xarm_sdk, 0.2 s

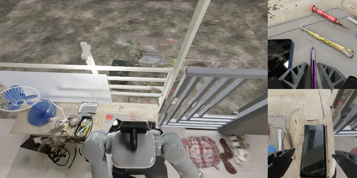R 209 -157 102, 50 -4 -87, -8 -100 0, 74. L 225 117 17, 57 -30 -77, -46 -89 0, 17. Camera -112 -11 1338, 52 2 -86, 3 -100 -1
right.set_servo_cartesian([209.4, -157.4, 102.4, 180.0, -30.0, -4.4])
right.set_gripper_position(796)
left.set_servo_cartesian([225.3, 116.6, 16.6, 179.9, -40.0, -27.6])
left.set_gripper_position(186)

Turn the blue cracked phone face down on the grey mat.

right.set_servo_cartesian([209.3, -157.3, 102.4, 180.0, -30.0, -4.4])
right.set_gripper_position(801)
left.set_servo_cartesian([225.3, 117.5, 25.6, 179.8, -39.9, -27.5])
left.set_gripper_position(191)
